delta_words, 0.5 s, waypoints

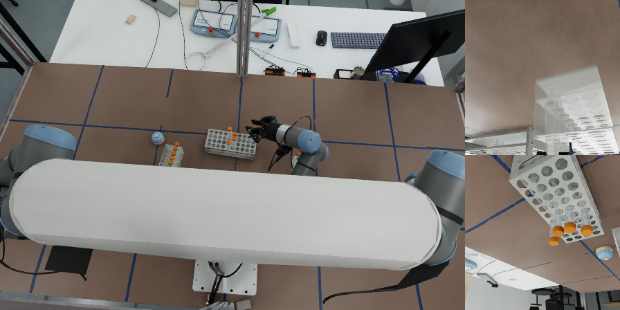R 82 1123 651, -65 54 53, -63 0 -77, 36. L -286 1294 514, 50 57 65, -80 0 60, 15. Camera 1394, 0 91 42, 100 0 0

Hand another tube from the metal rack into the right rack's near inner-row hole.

R right 0 tipaway 0 close 1 L left 12 up 17 near 15 tipnear 6 tipleft 4 open 14
